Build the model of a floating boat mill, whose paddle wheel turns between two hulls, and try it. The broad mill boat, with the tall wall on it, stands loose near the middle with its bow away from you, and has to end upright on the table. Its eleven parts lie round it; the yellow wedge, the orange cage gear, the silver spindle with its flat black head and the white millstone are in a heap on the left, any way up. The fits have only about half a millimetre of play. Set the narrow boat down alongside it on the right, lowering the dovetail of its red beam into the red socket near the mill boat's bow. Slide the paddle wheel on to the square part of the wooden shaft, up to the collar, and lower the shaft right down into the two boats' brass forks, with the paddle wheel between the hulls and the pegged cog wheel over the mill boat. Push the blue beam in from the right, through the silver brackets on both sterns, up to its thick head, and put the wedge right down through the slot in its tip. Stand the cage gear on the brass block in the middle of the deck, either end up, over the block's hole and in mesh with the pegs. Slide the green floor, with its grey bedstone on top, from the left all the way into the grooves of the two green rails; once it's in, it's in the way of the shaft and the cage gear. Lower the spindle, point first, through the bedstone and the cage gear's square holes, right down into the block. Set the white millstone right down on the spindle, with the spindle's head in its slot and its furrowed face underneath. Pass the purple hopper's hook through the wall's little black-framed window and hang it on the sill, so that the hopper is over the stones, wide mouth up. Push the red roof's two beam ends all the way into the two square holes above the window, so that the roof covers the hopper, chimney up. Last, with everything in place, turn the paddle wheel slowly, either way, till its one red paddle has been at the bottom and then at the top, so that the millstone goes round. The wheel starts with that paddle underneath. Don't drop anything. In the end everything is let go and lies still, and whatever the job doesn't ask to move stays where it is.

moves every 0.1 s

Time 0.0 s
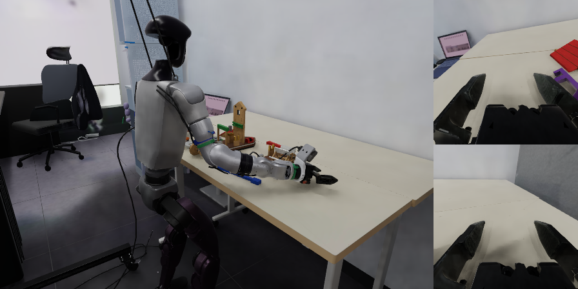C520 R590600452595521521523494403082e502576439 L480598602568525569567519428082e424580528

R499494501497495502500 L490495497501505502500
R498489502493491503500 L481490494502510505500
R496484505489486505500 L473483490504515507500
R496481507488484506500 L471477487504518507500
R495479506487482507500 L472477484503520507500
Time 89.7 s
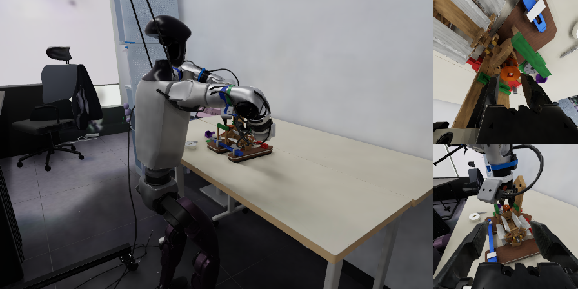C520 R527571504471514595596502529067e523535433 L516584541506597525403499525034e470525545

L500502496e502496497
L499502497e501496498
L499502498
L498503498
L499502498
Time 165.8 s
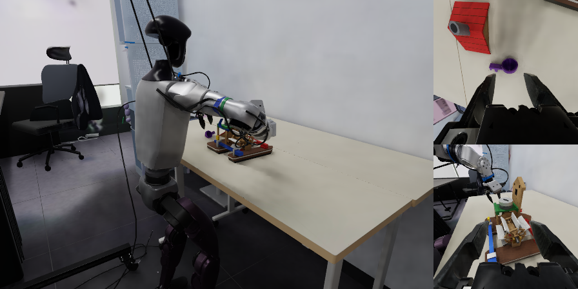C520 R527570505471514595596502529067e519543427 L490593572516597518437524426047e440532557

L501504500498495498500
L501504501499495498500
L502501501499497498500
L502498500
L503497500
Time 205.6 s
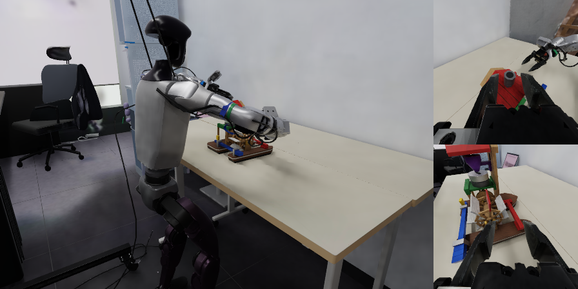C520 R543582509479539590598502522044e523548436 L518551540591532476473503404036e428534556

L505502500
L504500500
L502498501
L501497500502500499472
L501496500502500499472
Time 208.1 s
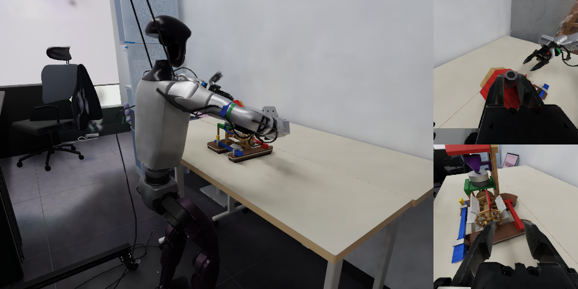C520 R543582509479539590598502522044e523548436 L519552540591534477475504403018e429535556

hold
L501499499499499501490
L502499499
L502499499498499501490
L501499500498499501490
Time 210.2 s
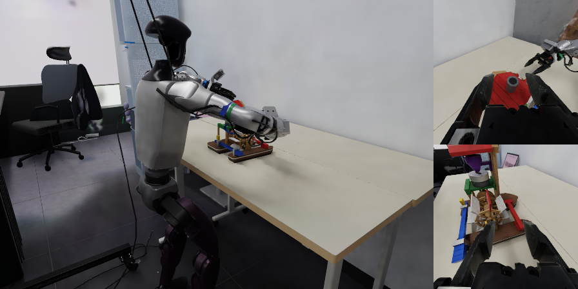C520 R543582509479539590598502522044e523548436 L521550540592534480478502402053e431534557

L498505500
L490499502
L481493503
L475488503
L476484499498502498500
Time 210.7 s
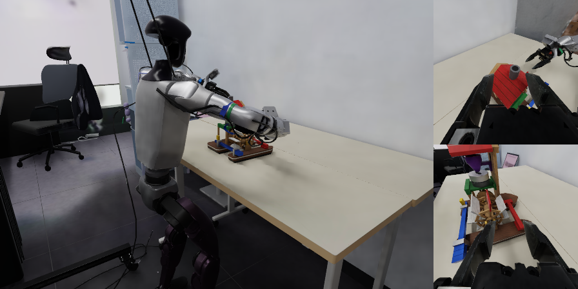C520 R543582509479539590598502522044e523548436 L513550543591537482480502402053e424530554

L480485499498502498500
L484488498498502498500
L487490499
L489492499
L492493499
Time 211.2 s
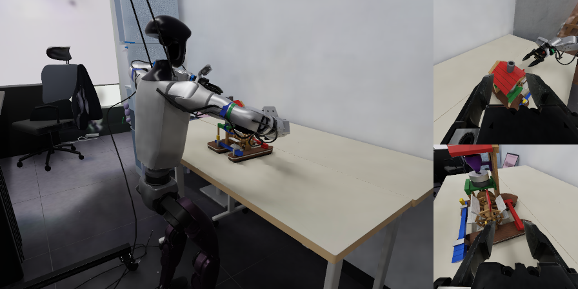C520 R543582509479539590598502522044e523548436 L506546544591536481479502402053e417524550

L493494499
L493495500
L493496501
L493497501
L495499501
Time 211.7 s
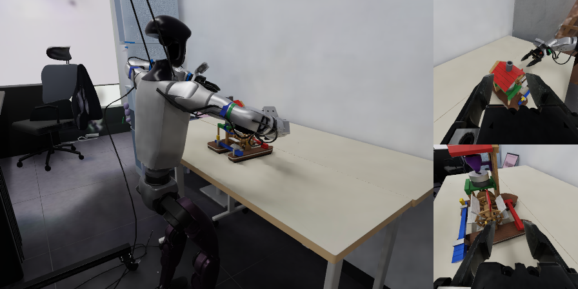C520 R543582509479539590598502522044e523548436 L503544544591535480478502402053e414521547

L498500501
hold
hold
hold
R492499498496497498460
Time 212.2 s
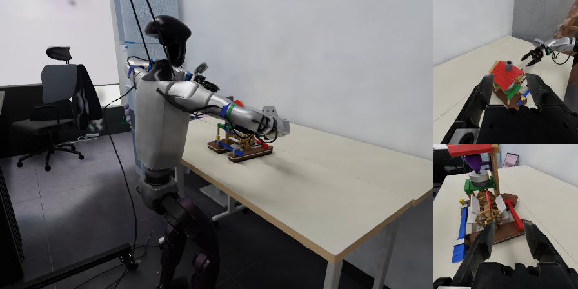C520 R543582509479539590598502522037e523548436 L503544544591535480478501403053e414521546

R484498496493493497460
R474503494488489495470
R467509494486486495490
R468515493486486495500
R473517494488488495500
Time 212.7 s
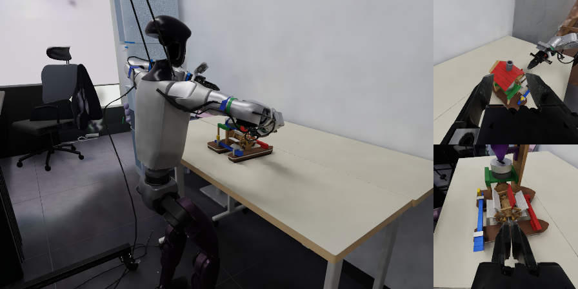C520 R533582506469552580593500536000e523543434 L503544544592535480478501402053e414521546

R479516494490491496500
R486512496493494497500
R490511496495496497500
R492510497496496497500
R492510498496496498500
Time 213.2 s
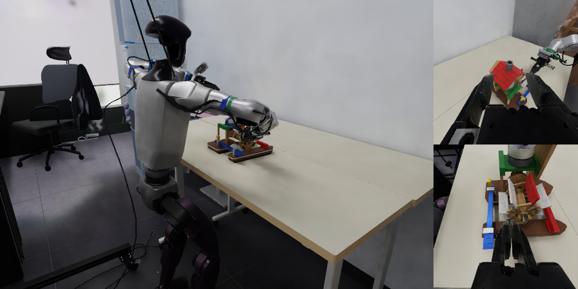C520 R527587504463561570589501546000e524542434 L503544544592535480478501402053e414521546

R494510498496497498500
R494508499497497498500
R494508499497497498500
R494508499497497498500
R495506500497498499500
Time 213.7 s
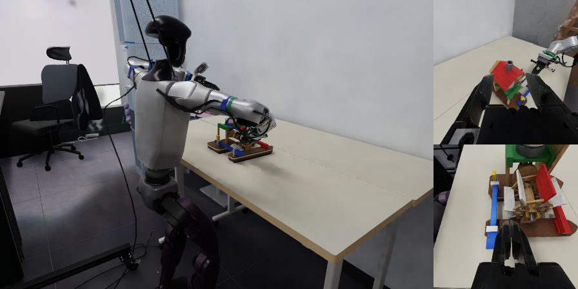C520 R524590503461564567587501549000e524543435 L503544544592535480478501402053e414521546

R497504500
R499502500
hold
hold
hold
hold
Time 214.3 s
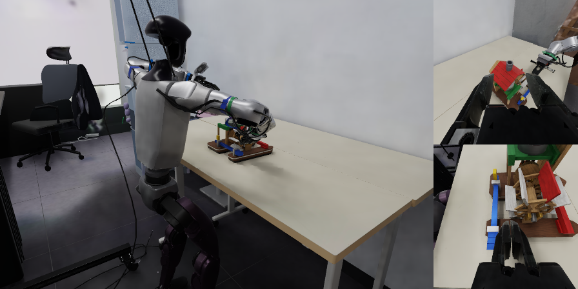C520 R524591503461565566587502550000e524543435 L503544544592535480478501402053e414521546

hold
hold
hold
R496507507
R492513513
R493515514
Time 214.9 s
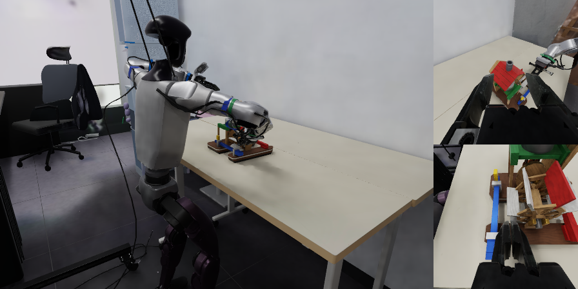C520 R521593507460564565586502551000e524545437 L503544544592535480478501402053e414521546

R497513510
R498509507500501499500
R499505505501500500500
R499500502502500501500
R499497499503500502500
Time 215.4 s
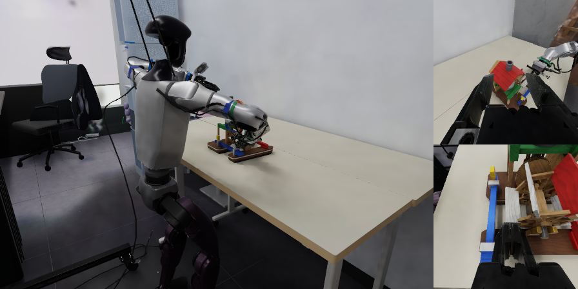C520 R520596509461564566586501550000e524547440 L503544544592535480478501402053e414521546

R498495499504500503500
R499494499504500503500
R499493501505500503500
R500493500504501503500
R500493500504501503500
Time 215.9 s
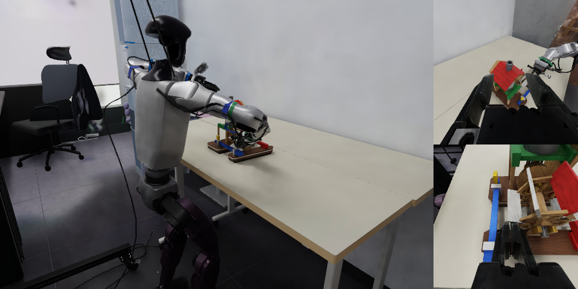C520 R520595509459560569586501551000e524548438 L503544544592535480478501402053e414521546

R500492500504500503500
R500492501505500503500
R501492501505500503500
R501492501505501503500
R501492501504501503500
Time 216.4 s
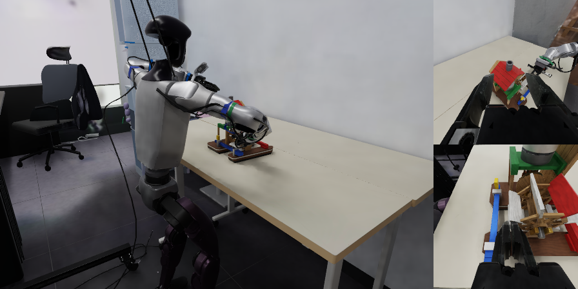C520 R520593509457555571586501551000e524548437 L503544544592535480478501402053e414521546

R501491501504501503500
R502491501505501503500
R503490501505502503500
R504489502504503502500
R505487503503503502500
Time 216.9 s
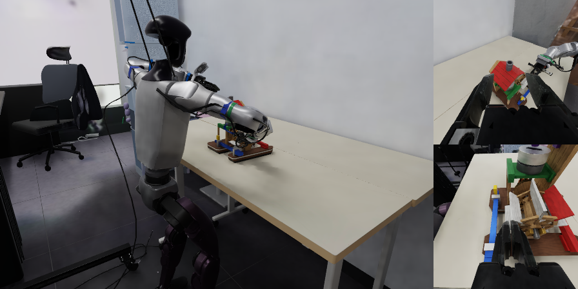C520 R520590509457551575587501549000e523548437 L503544544592535480478501402053e414521546

R504487504503503502500
R506487504502504502500
R507487505502504501500
R508487505502504501500
R508488505503504501500
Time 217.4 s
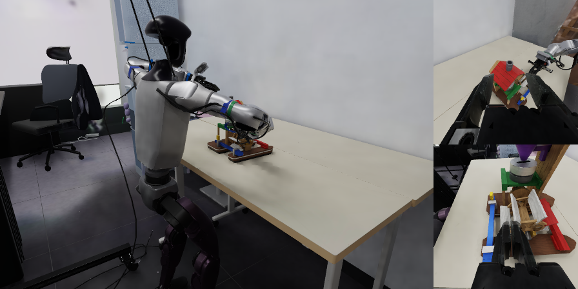C520 R522586511459549577589502546000e524546436 L503544544592535480478501402053e414521546

R509488505503504501500
R509489506503504501500
R511490506502505501500
R511491507502505501500
R511492507502504501500
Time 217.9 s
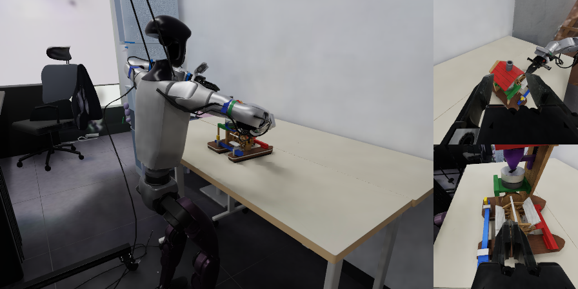C520 R526583513463547580591502541000e524546437 L503544544592535480478501402053e414521546

R512493507503504501500
R512494507503504501500
R512494507503504502500
R511494507503504501500
R512495506503504501500
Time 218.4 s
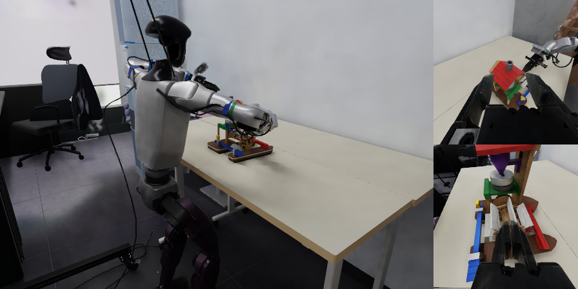C520 R529582515466545582593502537000e524547439 L503544544592535480478501402053e414521546

R512496507503504501500
R512496507503504501500
R512497507503504501500
R512498507503504500500
R512499507503503500500
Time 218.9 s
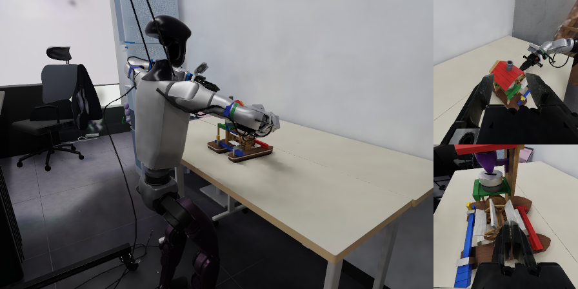C520 R534583518470543585595502532000e525549442 L503544544592535480478501402053e414521546

R511500506503503500500
R511502505503504500500
R510503505503504500500
R510504504503504500500
R511506503502504500500
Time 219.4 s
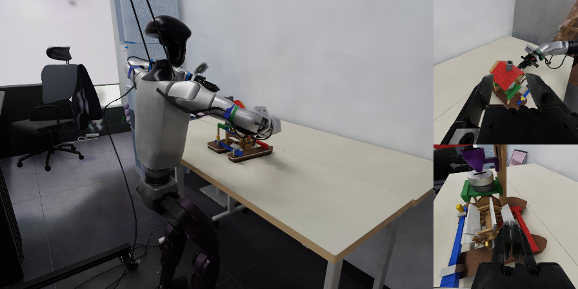C520 R537585521474540588596503528000e525551445 L503544544592535480478501402053e414521546

R510507503502504500500
R509507503502505500500
R508508502501504500500
R507508501501504499500
R506509501501503499500
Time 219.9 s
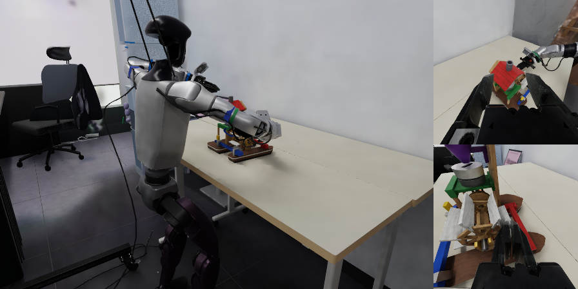C520 R539589522478539589597502523000e524554447 L503544544592535480478501402053e414521546

R504510500
R503510500
R503511499
R501511499
R500512498
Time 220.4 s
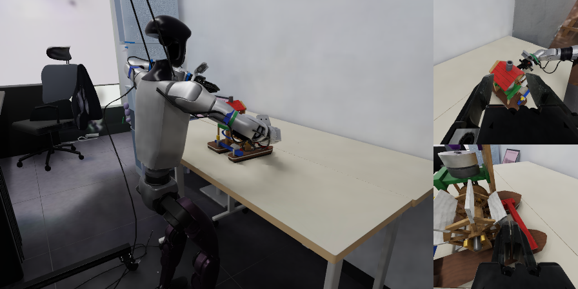C520 R540594523480539590598501521000e523557449 L503544544592535480478501402053e414521546

R499512497
R498512497
R497512496
R497512496
R499505494
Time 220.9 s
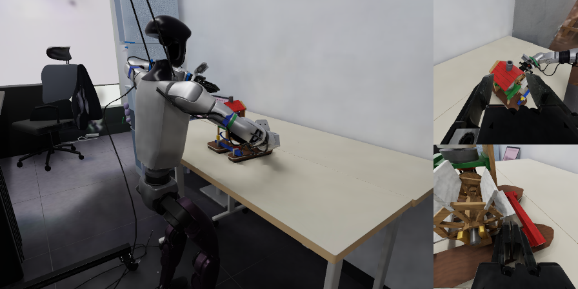C520 R540598522480539590598501521000e522559449 L503544544592535480478501402053e414521546

R501498493
R502493487
R503490482
R503484479
R503478480
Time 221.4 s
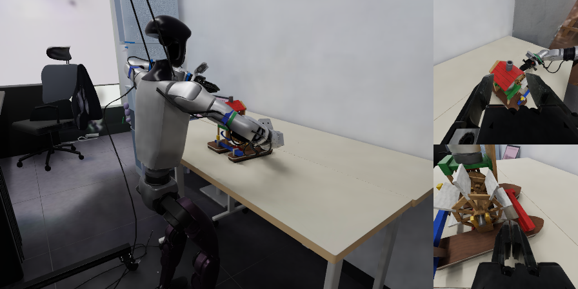C520 R542595514480540589598500521000e522556444 L503544544592535480478501402053e414521546

R502475480
R501474480e498488478
R500482487e497494485
R499490496
R501495500
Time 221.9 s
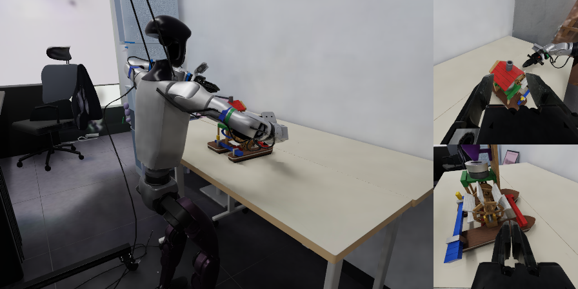C520 R543587509480539590598501522000e522552437 L503544544592535480478501402053e414521546

hold
hold
hold
hold
hold
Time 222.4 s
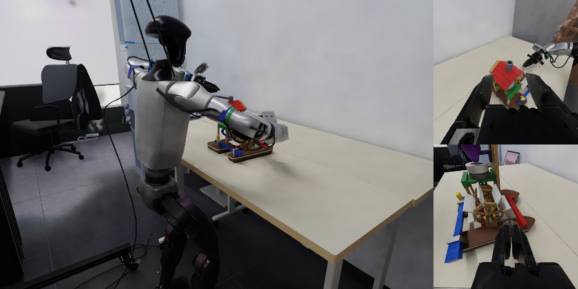C520 R543587509479539590598501522000e522552437 L503544544592535480478501402053e414521546

hold
R489500496497495499500
R477500493495490499500
R468501492494486498500
R466502493494485499500
R471502493495487499500
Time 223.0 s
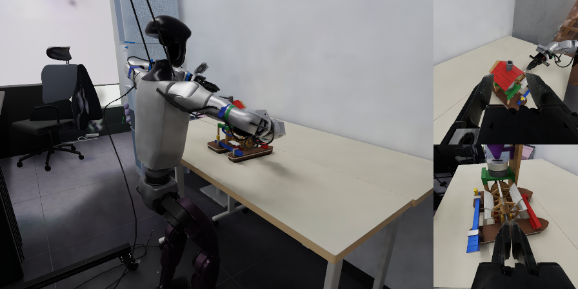C520 R534586505468545583593501536000e522549434 L503544544592535480478501402053e414521546

R476502494496490499500
R481501496497492499500
R485501497497493499500
R488502497497494499500
R489501497498495499500
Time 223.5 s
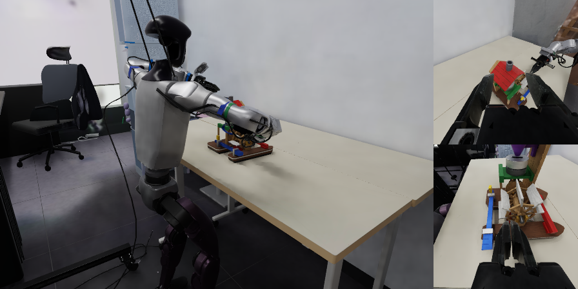C520 R528586504460548578589501545000e522547432 L503544544592535480478501402053e414521546

R490501497498496499500
R490500498498496500500
R490501498498496500500
R493501499498497500500
R496501499
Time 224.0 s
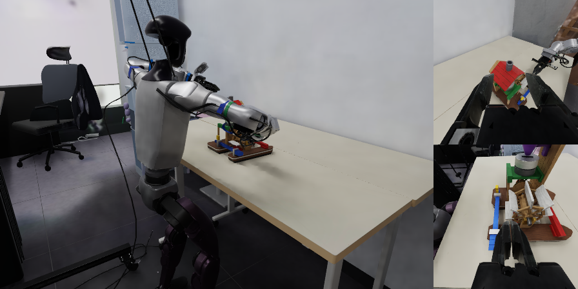C520 R524586503456550575587502550000e522546432 L503544544592535480478501402053e414521546

hold
hold
hold
R495506508
R491510515
R491511517
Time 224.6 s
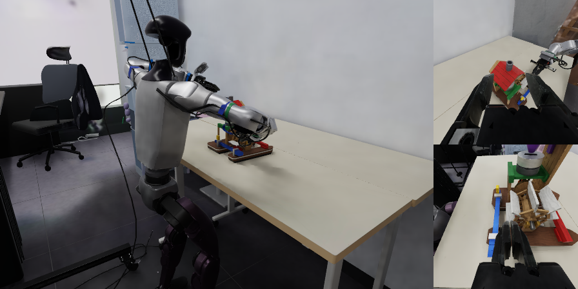C520 R522588506455550574586502551000e522547434 L503544544592535480478501402053e414521546

R493510514
R495505511501501500500
R497501509
R501495506502502500500
R502491505502503501500
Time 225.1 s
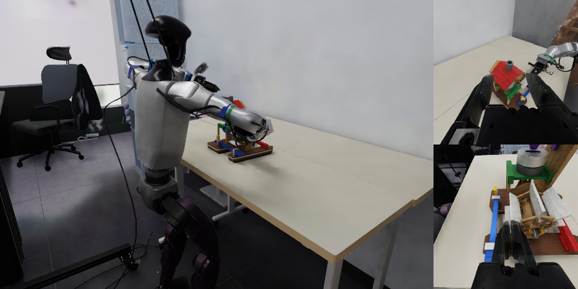C520 R521589509457550575587502549000e523549436 L503544544592535480478501402053e414521546

R503489505502503501500
R505487506503504501500
R506487506503504501500
R507487506503504501500
R507488507503504501500
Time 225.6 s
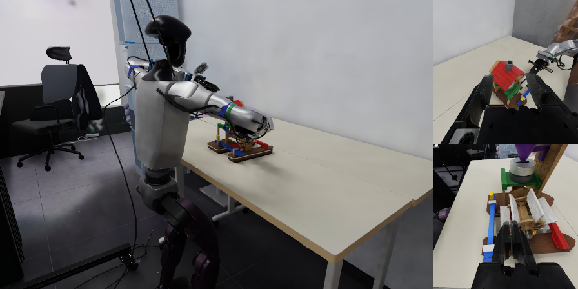C520 R522586510459549577589502545000e523548435 L503544544592535480478501402053e414521546

R508489507503504501500
R509490507503504501500
R510490508503504501500
R510491509503504501500
R510492509503504501500
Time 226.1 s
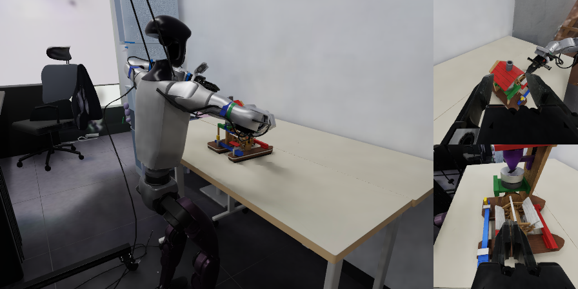C520 R526583513463547580591502541000e523548436 L503544544592535480478501402053e414521546

R511493508502504501500
R511494508502504501500
R511495508503504501500
R511496508503504501500
R511496508503504501500
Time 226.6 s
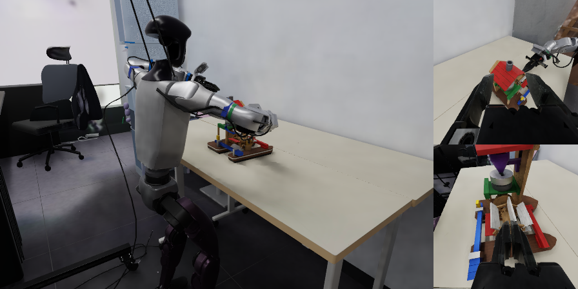C520 R530582515467545583593502536000e524548439 L503544544592535480478501402053e414521546

R511496509503503501500
R511497509503503501500
R511497508504503500500
R511498508504504500500
R511499508503504500500
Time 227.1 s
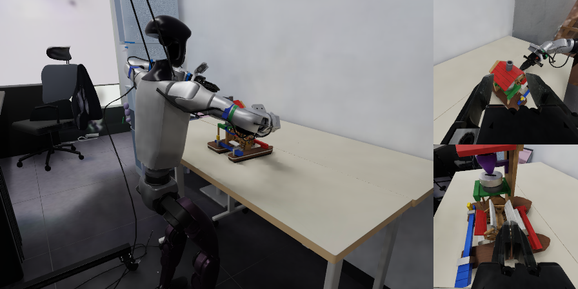C520 R534583518470543585595503532000e524550441 L503544544592535480478501402053e414521546

R510502507503504500500
R510503507503504499500
R510503507503503499500
R510505505502504500500
R509506505502504500500
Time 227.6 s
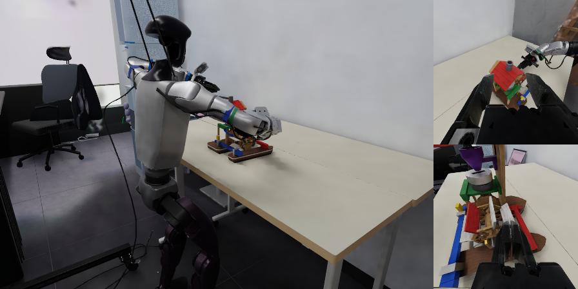C520 R537586520474541588596503527000e524553444 L503544544592535480478501402053e414521546

R508506505502504500500
R508508505502504499500
R507509504502504499500
R506509503501503499500
R505509502501503500500
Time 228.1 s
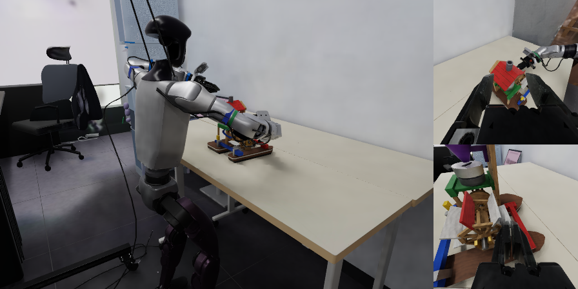C520 R540590522478540589597502523000e523556446 L503544544592535480478501402053e414521546

R503510502
R501511502
R501510501
R500511500
R500504497
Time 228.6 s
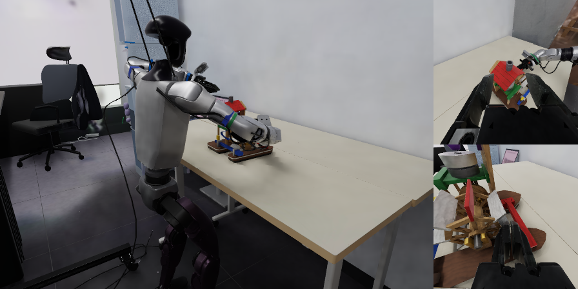C520 R541593522480539590598502520000e522558448 L503544544592535480478501402053e414521546

R501498494
R501492488
R501489484
R502483482501499501540
R502477482502499501540
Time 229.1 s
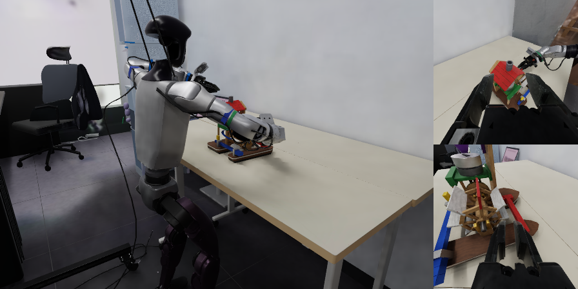C520 R543590515480540589598501521020e523555442 L503544544592535480478501402053e414521546

R501474482502499501534
R501474481502499502514
R499482490
R499490497
R498496501
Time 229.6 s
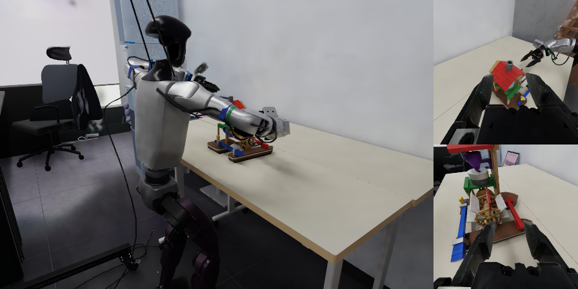C520 R543583509479540589598502522044e523550436 L503544544592535480478501402053e414521546

R500498501
R500498501
R501498501
hold
hold
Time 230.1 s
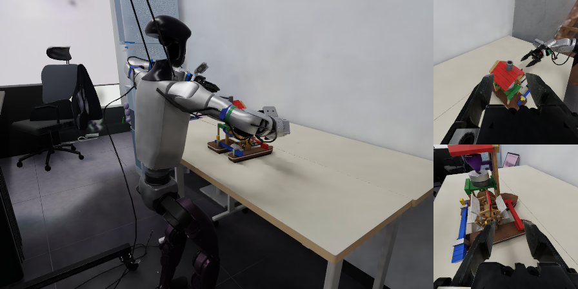C520 R543582509479539590598502522044e523550436 L503544544592535480478501402053e414521546

hold
hold
hold
hold
hold
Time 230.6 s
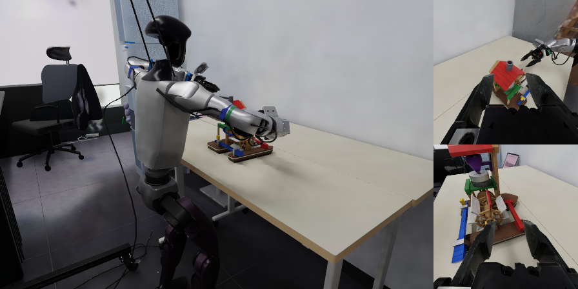C520 R543582509479539590598502522044e523550436 L503544544592535480478501402053e414521546

hold
hold
hold
hold
hold
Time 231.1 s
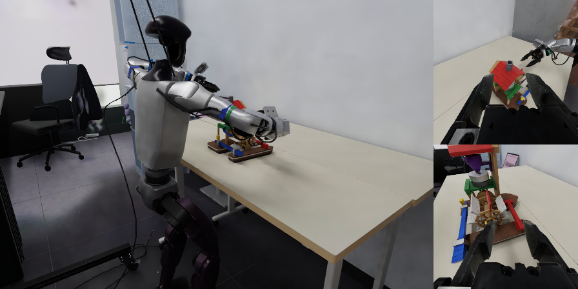C520 R543582509479539590598502522044e523550436 L503544544592535480478501402053e414521546

hold
hold
hold
hold
hold
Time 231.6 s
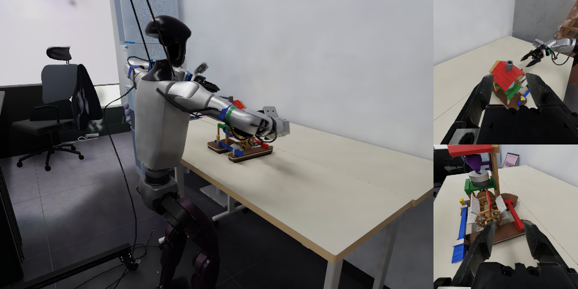C520 R543582509479539590598502522044e523550436 L503544544592535480478501402053e414521546

done
